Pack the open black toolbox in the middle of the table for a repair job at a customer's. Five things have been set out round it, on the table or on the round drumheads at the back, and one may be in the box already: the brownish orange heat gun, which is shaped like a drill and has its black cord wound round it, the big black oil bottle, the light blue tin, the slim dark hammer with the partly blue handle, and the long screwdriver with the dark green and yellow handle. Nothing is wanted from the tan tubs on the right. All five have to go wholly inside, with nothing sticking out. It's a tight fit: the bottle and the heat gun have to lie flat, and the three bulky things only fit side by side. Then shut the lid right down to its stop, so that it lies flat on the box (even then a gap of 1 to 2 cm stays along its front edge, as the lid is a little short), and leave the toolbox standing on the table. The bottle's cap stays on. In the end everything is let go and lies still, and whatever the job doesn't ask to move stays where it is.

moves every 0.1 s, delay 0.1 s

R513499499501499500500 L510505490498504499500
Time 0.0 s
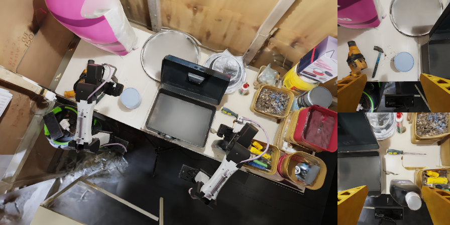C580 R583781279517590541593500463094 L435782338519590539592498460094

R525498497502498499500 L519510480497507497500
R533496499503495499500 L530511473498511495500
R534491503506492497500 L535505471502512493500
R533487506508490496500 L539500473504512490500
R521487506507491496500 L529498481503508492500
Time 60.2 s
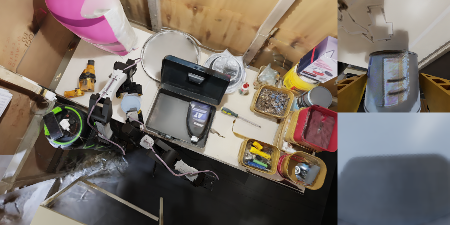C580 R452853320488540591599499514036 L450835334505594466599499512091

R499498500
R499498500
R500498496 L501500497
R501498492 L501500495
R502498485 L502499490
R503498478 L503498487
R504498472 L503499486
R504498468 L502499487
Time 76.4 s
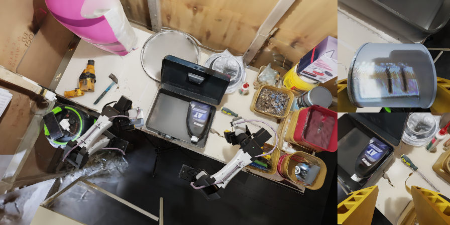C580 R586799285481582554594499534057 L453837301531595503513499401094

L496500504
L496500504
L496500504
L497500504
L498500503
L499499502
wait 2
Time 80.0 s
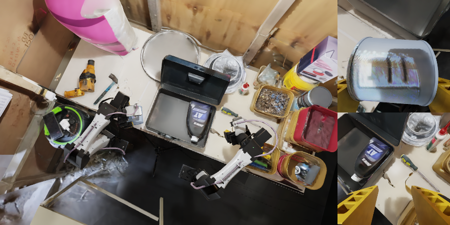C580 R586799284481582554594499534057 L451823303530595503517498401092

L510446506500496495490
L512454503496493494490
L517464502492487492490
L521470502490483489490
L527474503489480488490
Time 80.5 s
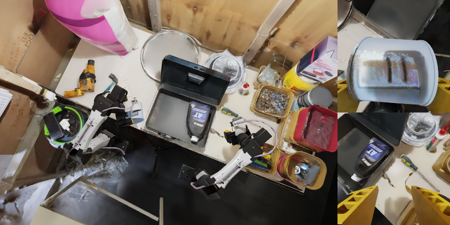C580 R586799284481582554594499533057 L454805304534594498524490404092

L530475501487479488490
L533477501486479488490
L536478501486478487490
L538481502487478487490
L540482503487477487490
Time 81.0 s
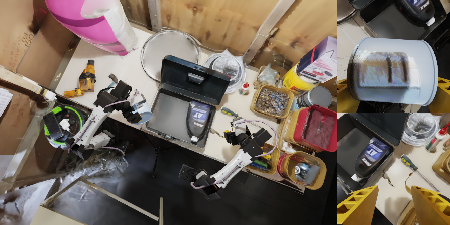C580 R586799284481582554594499533057 L465798305545589493546470417092

L542485503486477487490
L544487504485477488490
L546489505485477488490
L547492506486477488490
L535493504489482490490
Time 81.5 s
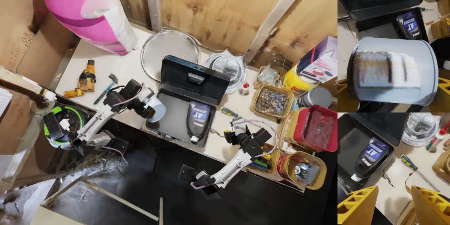C580 R586799284481582554594499533057 L483796309558581494561452438092

L533498502488483492490
L535504503488483493490
L534505504491486493490
L532509504489484494490
L534510507490482493490
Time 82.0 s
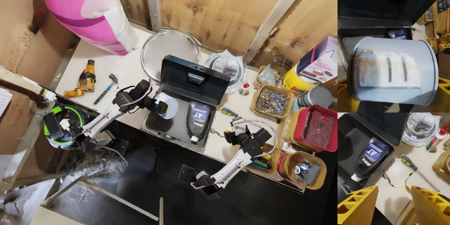C580 R586799284481582554594499533057 L498795312568573497565438457092

L529508507492484494490
L522514505492485497490
L517515506495487497490
L517515507497489497490
L513512505498491498490
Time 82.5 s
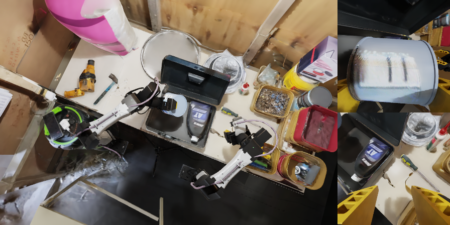C580 R586799284481582554594499534057 L509800315573568500566429475092

L512509506501493497490
L511505506503494495490
L509502506504495495490
L508502505504496496490
L508502505505496496490
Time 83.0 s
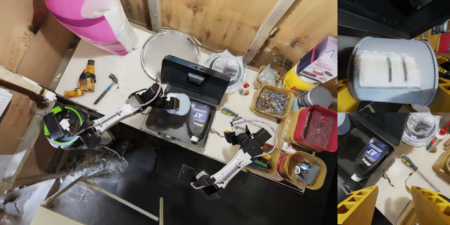C580 R586799284481582554594499533057 L513805317576565503565426481092

L509502505505497496490
L508502505505497496490
L506500504505497497490
L503498503504497498490
L502496502504498498490
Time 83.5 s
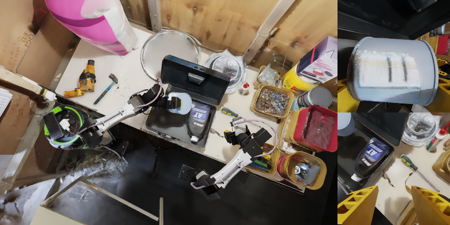C580 R586799284481582554594499533057 L515807318577563505563424482092

L503495502505498498490
L503495502505498498490
L503495502505498498490
L501496502504498498490
L499496502503498499490
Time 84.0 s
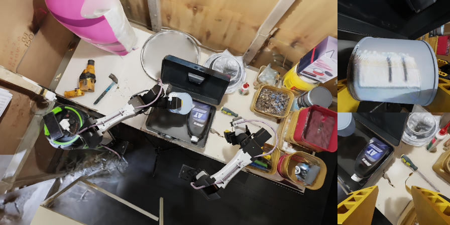C580 R586799284481582554594499533057 L516807318578562507562424481092

L499495501
L500493500
L500493499
L500492499
L499493499
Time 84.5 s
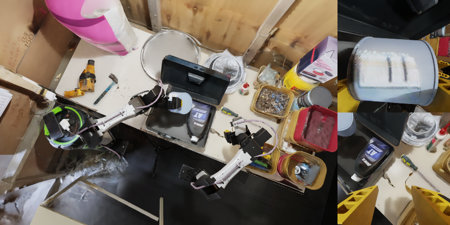C580 R586799284481582554594499534057 L516808318577563509563425481092

L499493499
L500495500
L500498500
hold
hold
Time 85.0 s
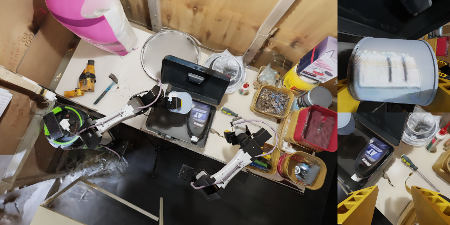C580 R586799284481582554594499534057 L516806318578562509562424480092

L496515497498501502490
L493529494496501505490
L491535492495501506490
L493539494496501505490
L497539497
L500542498499501501490
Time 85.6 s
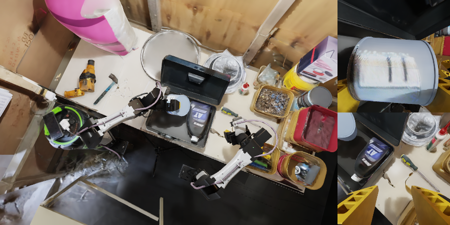C580 R586799284481582554594499534057 L514815317576564508564426481092

L501546498
L502545498498501503490
L501542498497501504490
L502535499498500503490
L502530500
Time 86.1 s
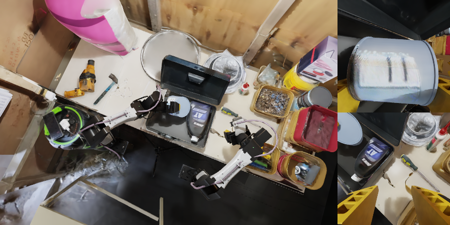C580 R586799284481582554594499534057 L515824317579560510561424479092

L502523500498500502490
L501520500498500503490
L500518500498500503490
L499518500497500504490
L499519499497500504514
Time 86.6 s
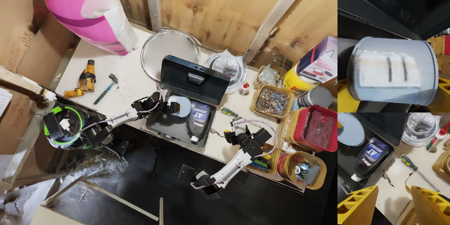C580 R586799284481582554594499533057 L516826317581558511559422477092

L499519499497500504500
L499519499497500504500
L498517499497500504500
L498509499498500503500
L498509499498500503500
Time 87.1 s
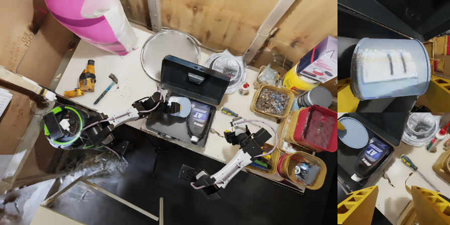C580 R586799284481582554594499533057 L516828317580559510560423478095

L495507499
L491504499
L487502498
L483499496
L479496496
L477492496
L477489497
L478485497
L480481498503501498500
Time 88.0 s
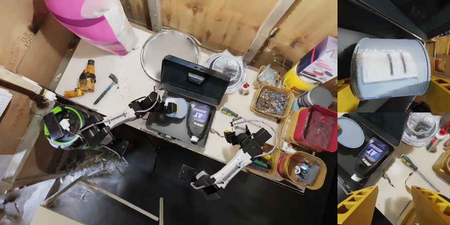C580 R586799284481582554594499533057 L510828316577563508563425482095

L482477498503501497500
L483473498504502496500
L484469498504502496500
L483467499504501495500
L484465499505501495500
